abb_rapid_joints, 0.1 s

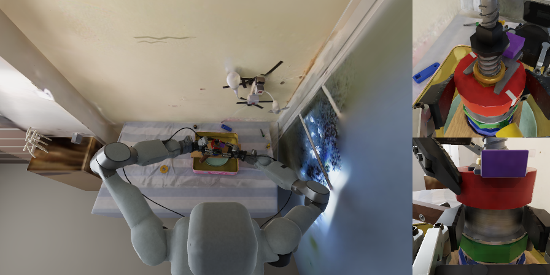R joints -14 42 -57 75 68 35 -36, 523 -16 148, 35 93 0, 93 -35 0, 56. L joints -47 -57 118 -97 -94 -20 16, 520 -18 179, 29 -80 -53, -94 -34 0, 68. Camera 36 25 1293, 43 1 -90, 0 -100 -1
T_ROB_R: MoveAbsJ [-13.5,42.4,-56.5,74.8,67.9,34.8,-36.5], vmax, fine, tool0;
T_ROB_R: g_MoveTo 56.0;
T_ROB_L: MoveAbsJ [-47.4,-57.0,118.2,-97.0,-93.9,-19.9,15.7], vmax, fine, tool0;
T_ROB_L: g_MoveTo 68.0;

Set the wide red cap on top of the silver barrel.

T_ROB_R: MoveAbsJ [-13.5,42.4,-56.5,74.8,67.8,34.8,-36.5], vmax, fine, tool0;
T_ROB_R: g_MoveTo 42.1;
T_ROB_L: MoveAbsJ [-47.3,-57.1,118.2,-96.3,-93.6,-20.0,17.4], vmax, fine, tool0;
T_ROB_L: g_MoveTo 52.5;
